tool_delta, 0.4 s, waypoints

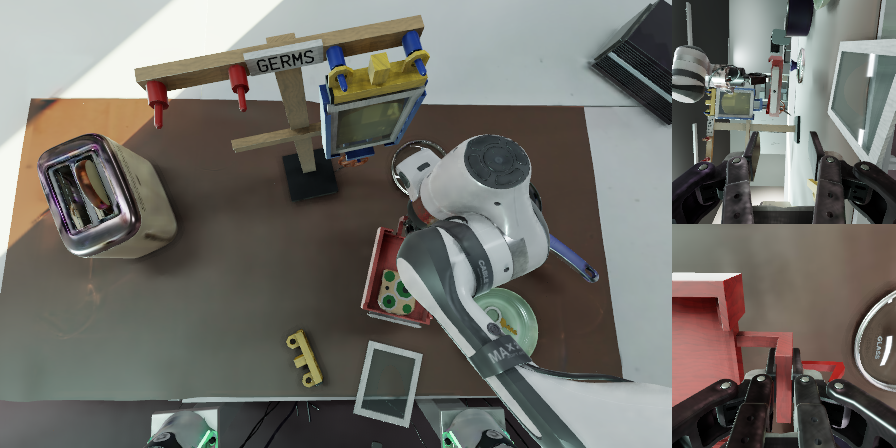R 181 631 103, 0 100 -4, 23 4 97, 12. L 101 656 -390, 20 3 98, 5 100 -4, 46. Camera 763, 2 99 15, 100 -2 0

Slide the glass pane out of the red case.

R500500500500500500488 L349415568483463462499
